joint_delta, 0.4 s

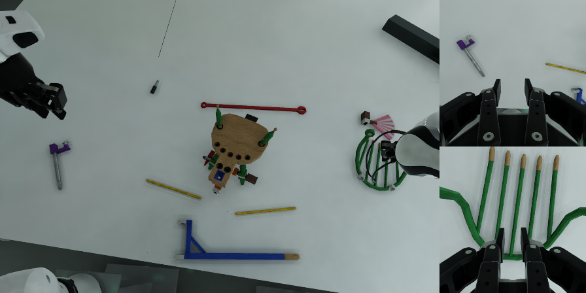R joints -1 -1 -7 -139 -5 147 4, 511 -479 85, 12 -6 -99, -13 -99 5, 22. L joints 25 -34 -21 -130 -11 99 10, 391 417 312, 0 0 -100, 5 -100 0, 38. Camera 140 8 756, 45 5 -89, 14 -99 1

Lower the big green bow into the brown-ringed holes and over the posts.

R492556495519541563528501 L500500500500500500500499
